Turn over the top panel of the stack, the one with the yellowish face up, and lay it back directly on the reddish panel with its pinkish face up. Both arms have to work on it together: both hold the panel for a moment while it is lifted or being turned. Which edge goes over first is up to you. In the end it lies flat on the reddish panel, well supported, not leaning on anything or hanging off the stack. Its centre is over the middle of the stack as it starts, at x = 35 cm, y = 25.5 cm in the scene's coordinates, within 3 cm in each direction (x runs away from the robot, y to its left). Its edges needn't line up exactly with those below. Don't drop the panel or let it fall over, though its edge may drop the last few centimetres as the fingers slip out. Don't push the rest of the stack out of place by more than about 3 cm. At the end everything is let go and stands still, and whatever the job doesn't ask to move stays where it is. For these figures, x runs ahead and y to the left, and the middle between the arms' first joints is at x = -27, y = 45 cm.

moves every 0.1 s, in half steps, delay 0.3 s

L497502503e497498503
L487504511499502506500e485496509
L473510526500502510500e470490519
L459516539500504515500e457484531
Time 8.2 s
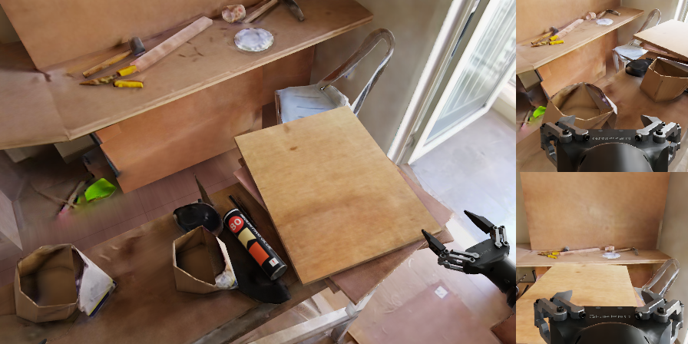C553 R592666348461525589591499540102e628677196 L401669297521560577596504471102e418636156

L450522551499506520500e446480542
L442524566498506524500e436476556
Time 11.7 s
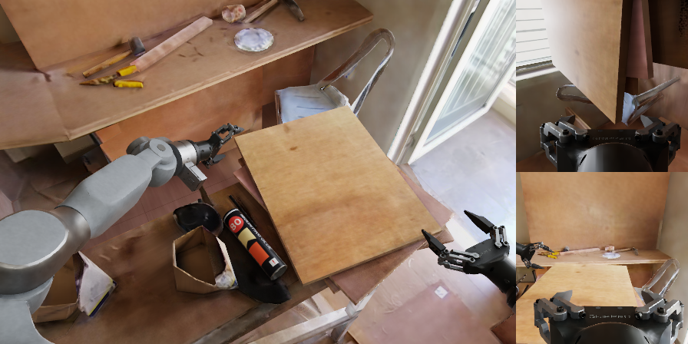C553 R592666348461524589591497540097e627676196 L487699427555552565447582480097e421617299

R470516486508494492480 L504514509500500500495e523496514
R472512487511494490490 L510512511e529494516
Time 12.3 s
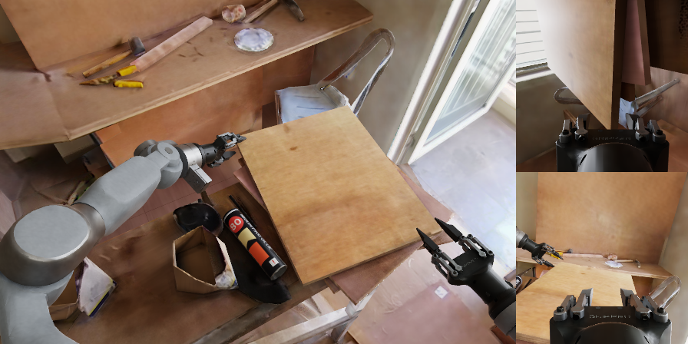C553 R585668345459518590588483543042e628671190 L490703429556552565447582480057e426618302

R472510489511494490500 L511508515e530502514
R478512490508496492500 L509506513e528498513
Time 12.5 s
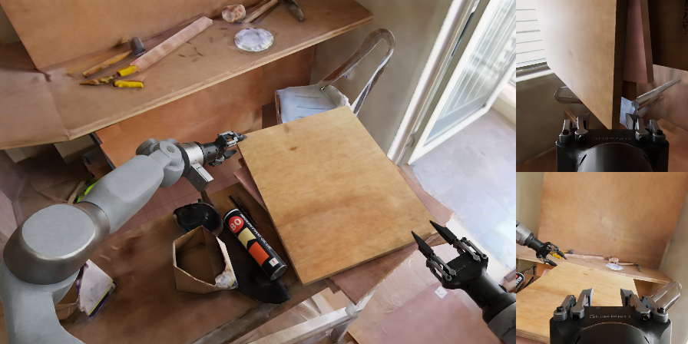C553 R582669344459516590587479544041e627671188 L490704430556552565446582480057e428619303

R480512491508498492500 L507508512
R476512488508496492500 L506506516
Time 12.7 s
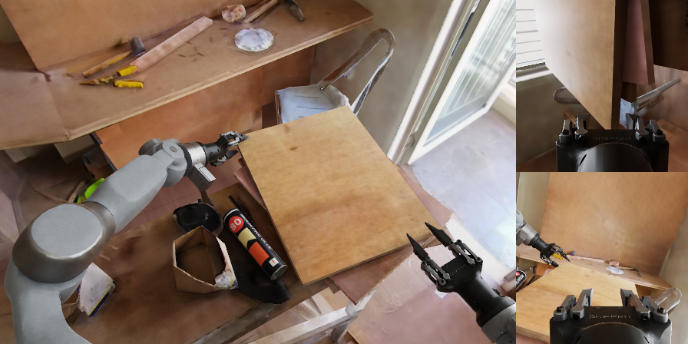C553 R579669343458514590585473545041e626670187 L491705431556552565447582480057e430620304

R472510487510494492500 L509512515
R480508491508496494500 L508508510
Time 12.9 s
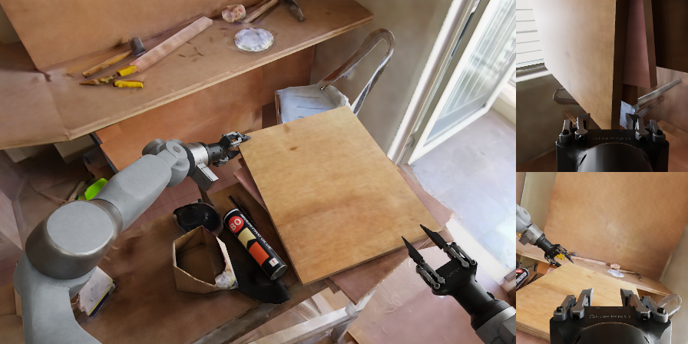C553 R577670342457512589584469545041e626670186 L493706432556552565447582480057e433620306

R480512491508498492500 L504498507500500500479
R476510490511496488500 L503494505500500500479
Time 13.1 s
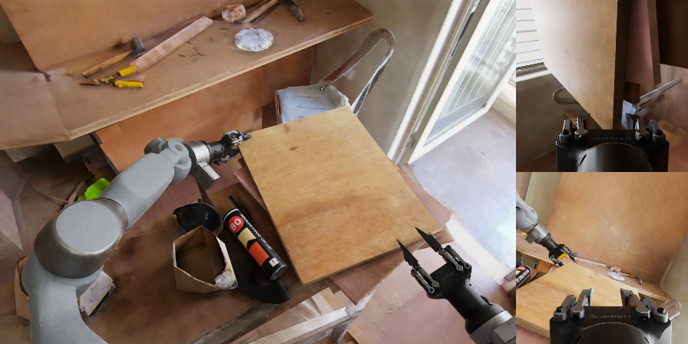C553 R574671341456510589582464545041e626669185 L493707434556552565446582480057e435622306

R472514489511494490500 L503494503500500500486e511488505
R483510494508496494500 L504496501e511486505
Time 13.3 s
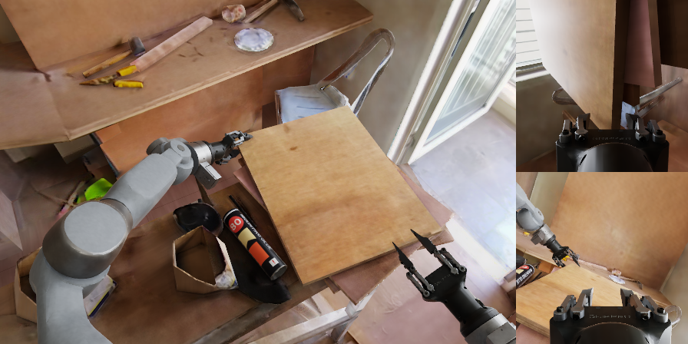C553 R572671340455509589580460544041e625669185 L494708434556552565446582480054e436623307

R484510492508498494500 L506494501
R478510490511496490500 L508490502
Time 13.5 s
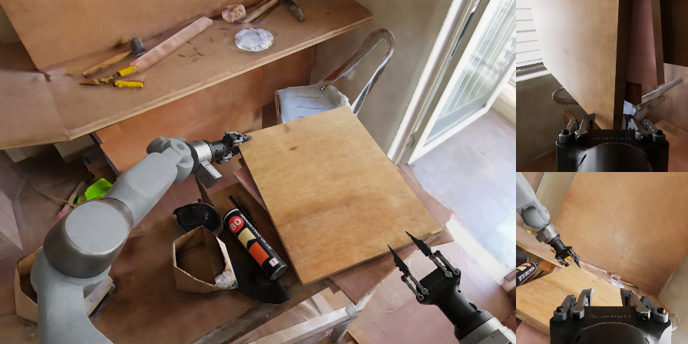C553 R570672339454507588577454544041e625669184 L494708435556552565447582480041e437623307

R474514489511494490500 L511486505500500500506
R485508494506498493500 L511486505
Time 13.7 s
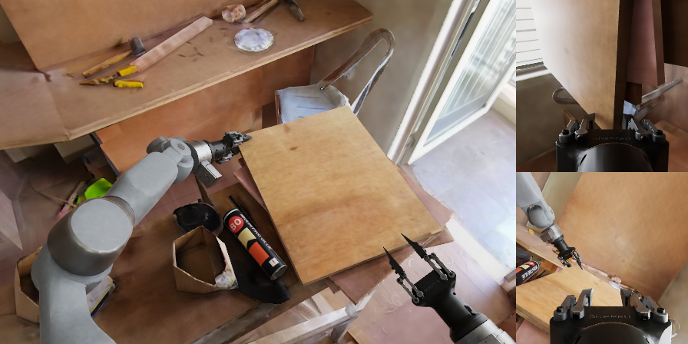C553 R568673338453505588576451543041e625669184 L494708435556552565447582480041e438622307

R485508494508498494500 L510482502503500497490
R478506490513496491500 L508476502504500493490
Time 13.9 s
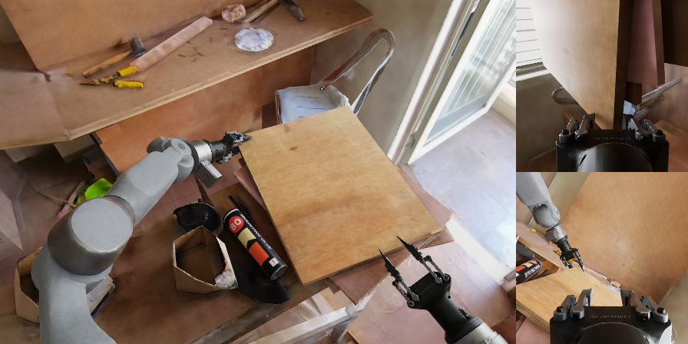C553 R565674337451503587573446542041e624669184 L494708435555553565446582479041e438621307

R476512490511494490500 L508474502504502491490
R473510491513494489500 L507464504505502487490
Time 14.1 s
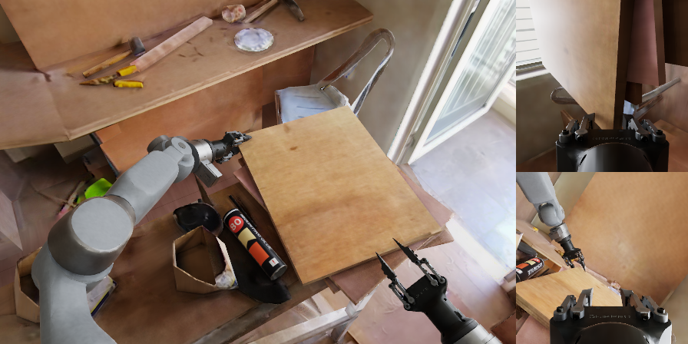C553 R564675336451502587571443542041e624669184 L494708435555553565446582479041e438621307

R473508491516494487500 L507458504508500484490e494490499
R477510492511496488500 L507458506508500484490e494490499
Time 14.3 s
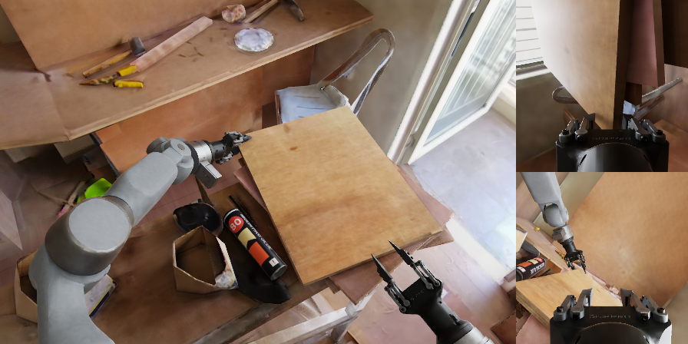C553 R561675335449500586567438540041e623669184 L494707434556552565447583480040e437621307

R477510494511496488500 L507458504508502485488
R473506491516494487500 L507450506508502484489
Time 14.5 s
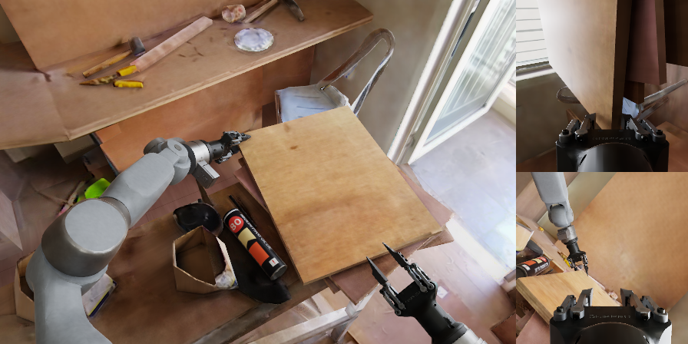C553 R559676334447498585563433538041e623670184 L494705434558548566451585481037e436621307

R479508493513494491500 L505456503506500483492
R481508495511496490500 L505458503506500485489
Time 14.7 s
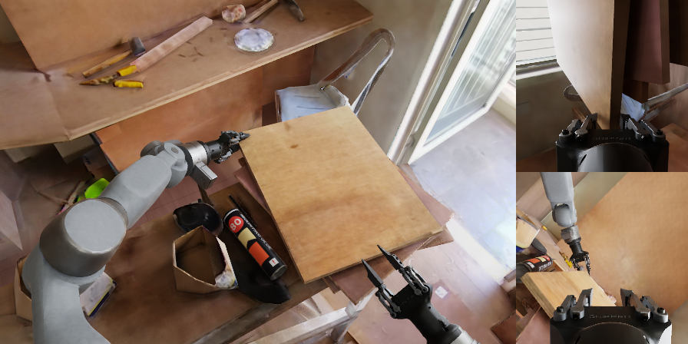C553 R556677333445497584559428536041e622671184 L494703434560544567455587483033e435621306

R477508494514496487500 L507456506506500485491
R477506492513494489500 L507454506508500485492
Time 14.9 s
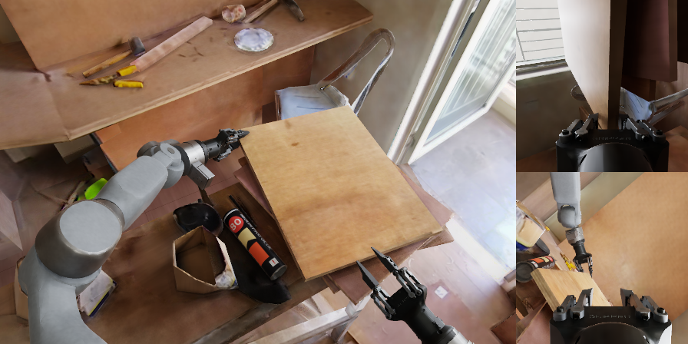C553 R554677332443495582555423533041e622672184 L494700434562540567459590484029e434621306

R483508496511494490500 L507454506507500487490
R484506496511496490500 L509458506505500489492e505484503
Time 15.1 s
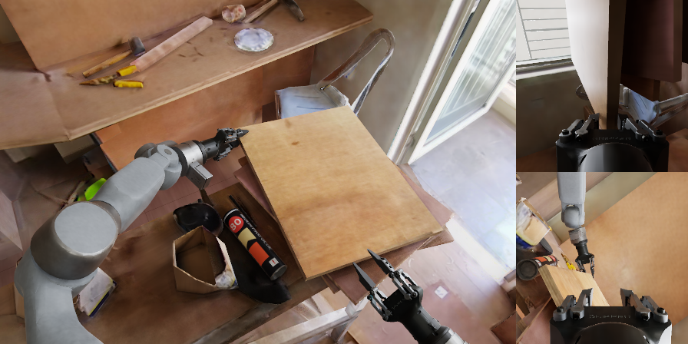C553 R552678332442494581551419530041e621672185 L494698434564537568463592485027e433621305

R483506496510496492500 L508456508505500489493e509480504
R484504496510496494500 L508458508506500493493
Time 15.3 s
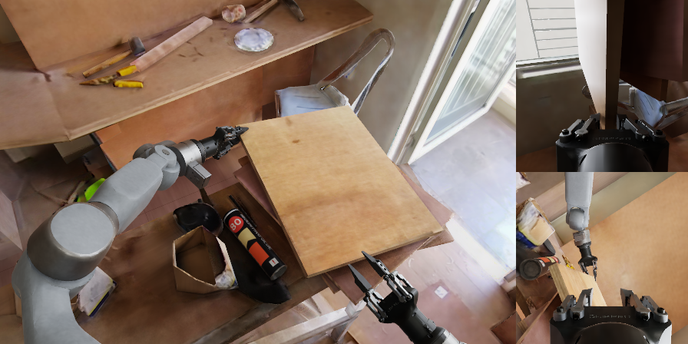C553 R549679331440492579547416527041e621673185 L494695434565533568466593487024e432621305

R488504497508496494500 L508460508506500493490
R488504497508498494500 L509460506506500493490
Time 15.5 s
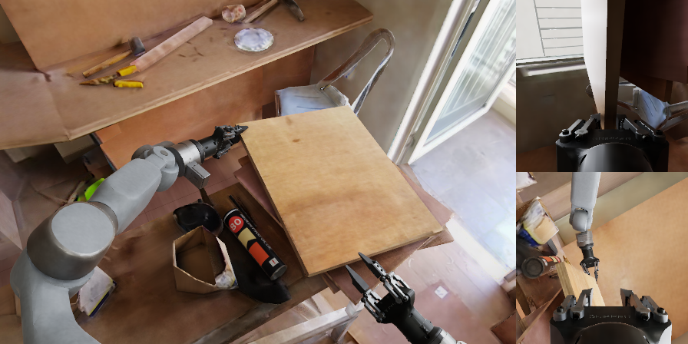C553 R548679331438491578543413525041e621674186 L494694434566531569469594487023e432620305

R488504497508498494500 L509460506503500495490
R490504498505496495500e516498510 L510460509503500495490
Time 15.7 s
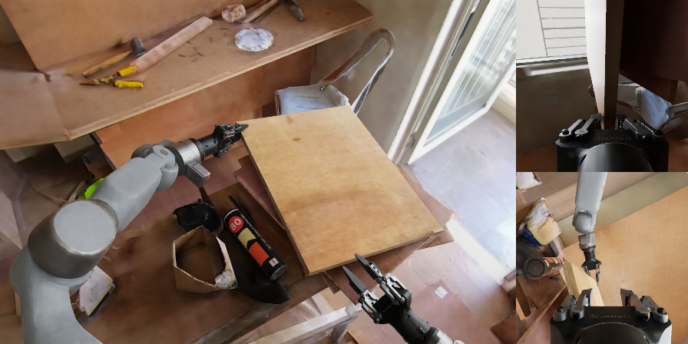C553 R546680330437490577541411522041e620675187 L494692434566529569470595488022e433619305

R492502498505498495500e520496511 L508460508503500495504
R492504498505498495500 L509464506503500495500
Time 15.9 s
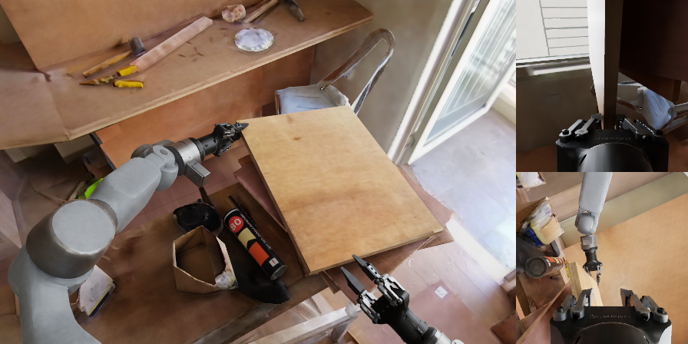C553 R545680330436490576538410520041e620675187 L494691434566529569471595488021e432619305

R492504498503498497500 L509466506505500495500e507484504
R492502498503498497500 L508466508505500497490e509482504
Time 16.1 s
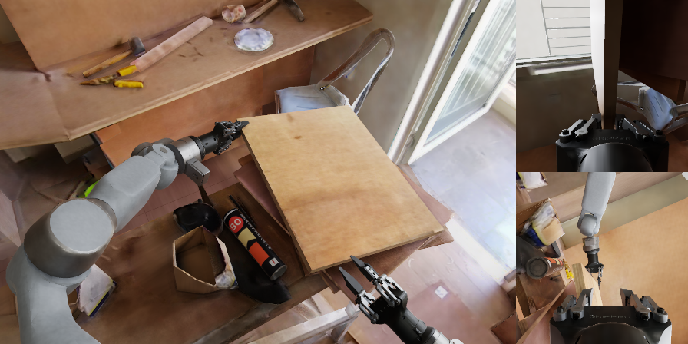C553 R544680330435489575536409518041e621675188 L495689434567528569472595488021e432618305

R492502498505498495500 L508468508
R492502498505498495500 L508466508
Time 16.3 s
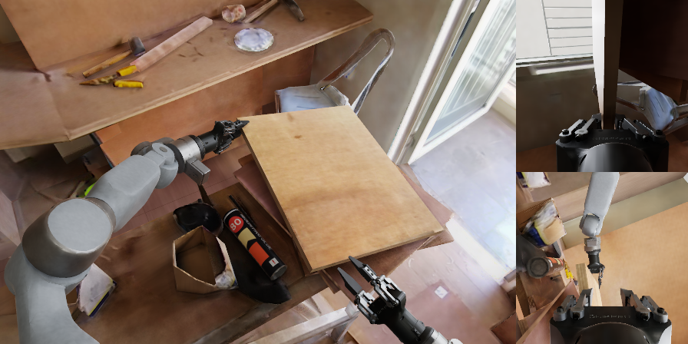C553 R544681330435489575535408517041e622675189 L495688434567528569473595488020e432617305

R492502498505498497500e517496513 L509468506
R492502498505496497500e519494513 L509468506
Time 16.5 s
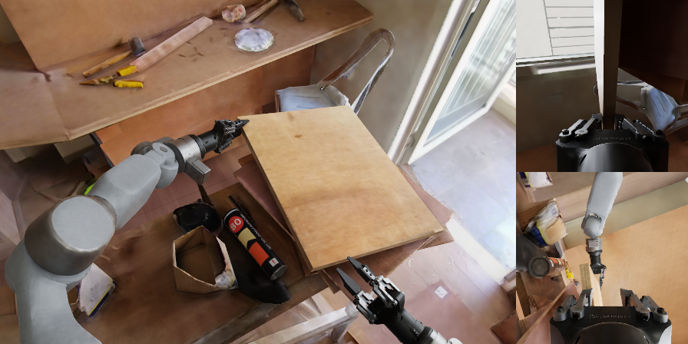C553 R543681329434489574533407516041e622675189 L495687435567527569473596489019e433616305

R492506498503496495500 L507468506
R494502499505498495500 L507470506500502498490
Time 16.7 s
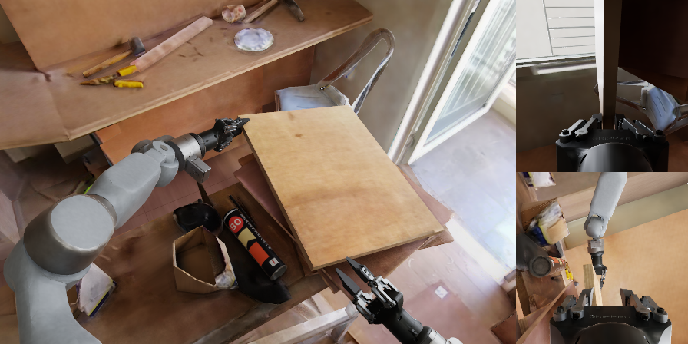C553 R542681329433488574532406514041e623675190 L495686435567527569472595489019e433615306

R493502496505498495500 L509468506
R492502498 L507470506
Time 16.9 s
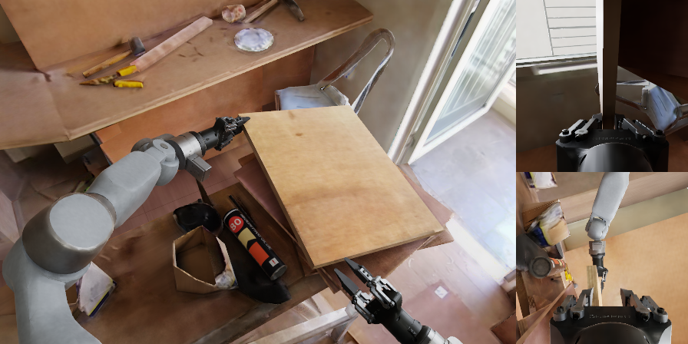C553 R542681329432488573530406513041e624675191 L496685435567527569472595489019e433615305

R496500499e511496507 L507474506
Re511496507 L507476506
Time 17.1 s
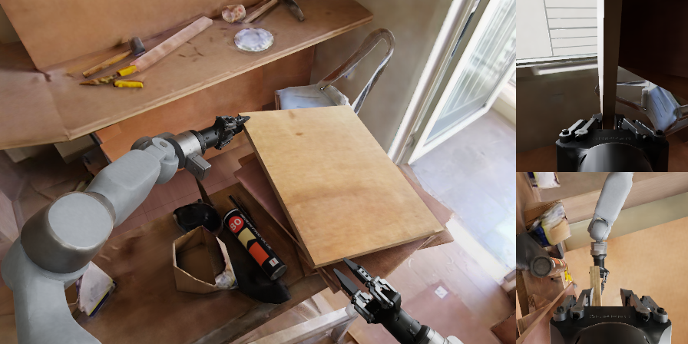C553 R541681329432488572528405511041e624675191 L496684435567528569472595489019e433614305

L505478505
L505478505
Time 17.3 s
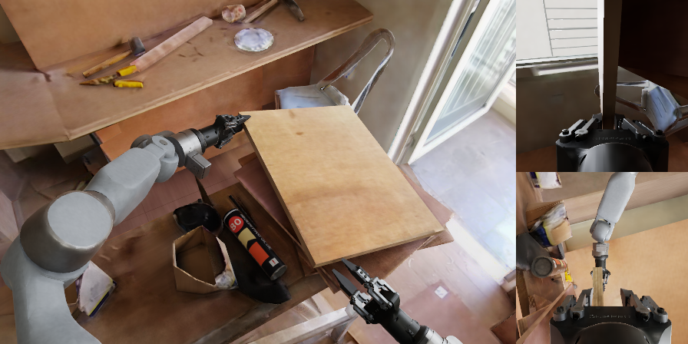C553 R541681329431488572528405511041e625675191 L496684435567528569472595488019e433614305

L505478505
L505480505
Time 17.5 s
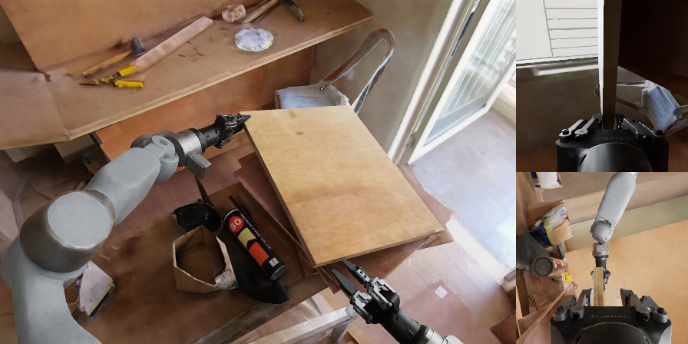C553 R541681329431488572527404511041e626675192 L496684435567528569472595488019e433613305

L503486505
L501492502
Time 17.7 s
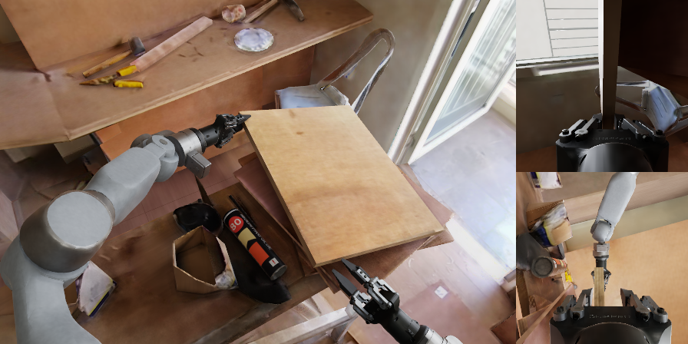C553 R541681329431488572528404511041e626675192 L496683435567528569472595489018e433613305

L501494502
L501494502
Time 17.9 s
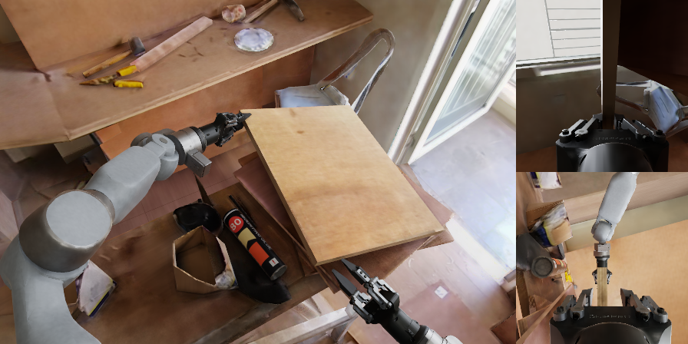C553 R541681329431488572528405511041e626675192 L496682435567527569472595489018e433613305

L500494502
L500496502
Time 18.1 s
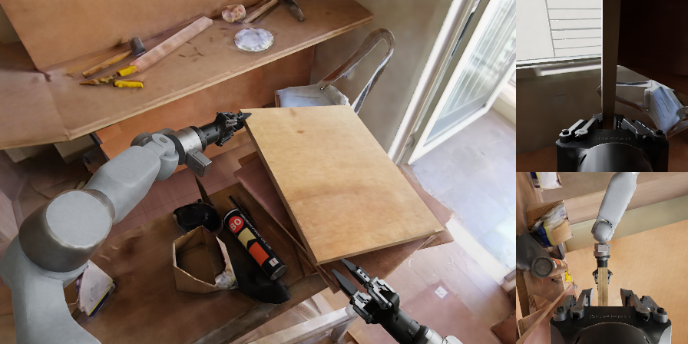C553 R541681329431488572528405511041e626675192 L497682435568527569473596489017e433613305

L500496502
L500496502
L500496502
L500496502
L500496502
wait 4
R490500508
R482500516
R486500513
R486500513
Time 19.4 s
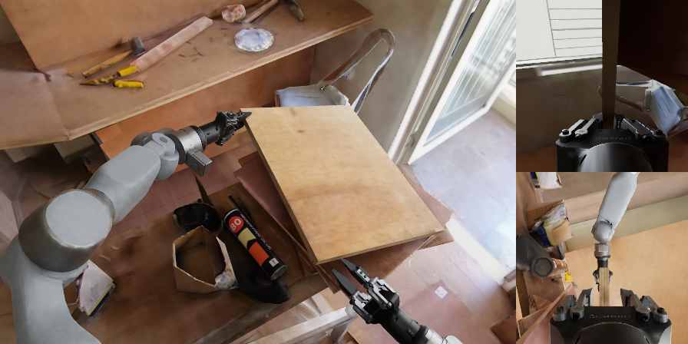C553 R540681329431488572528405511041e626675192 L497681435568527569473596490017e433613305

R481500518
R486498515
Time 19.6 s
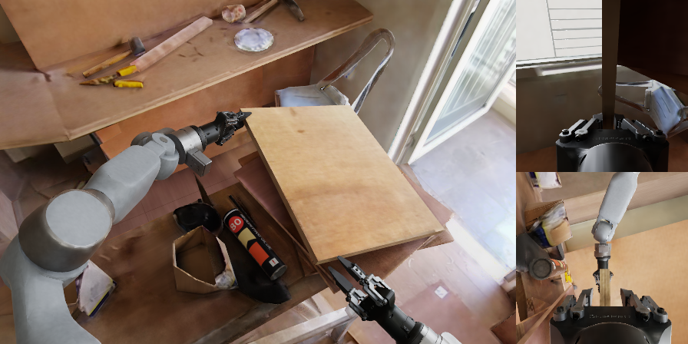C553 R539681330431488572528405511041e625677194 L497681435568527569473596490017e433613305

R486498515
R483500518
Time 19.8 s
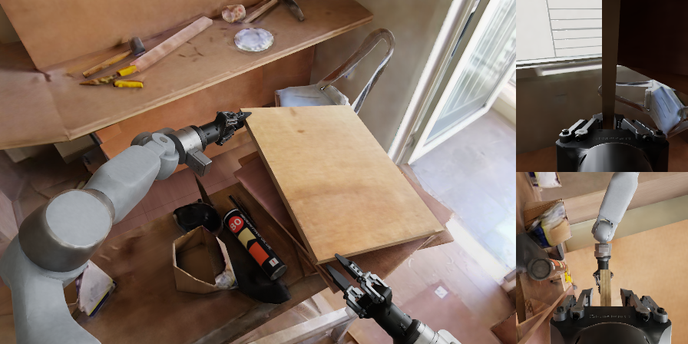C553 R537681332431488572528405511041e624678195 L497681435568527569473596490017e433613305

R486498513
R486498515
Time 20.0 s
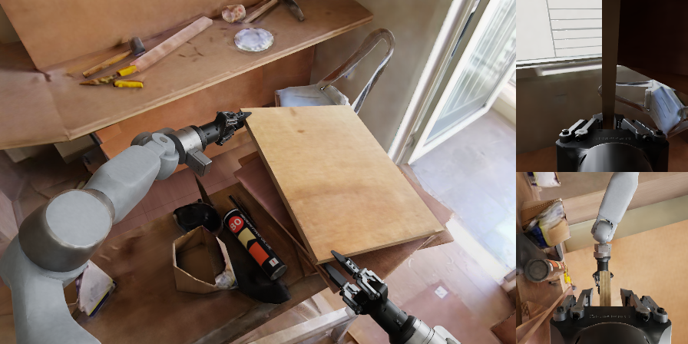C553 R536681333431488572528405511041e623680197 L497681435568527569473596490017e433613305

R483500518
R486498513
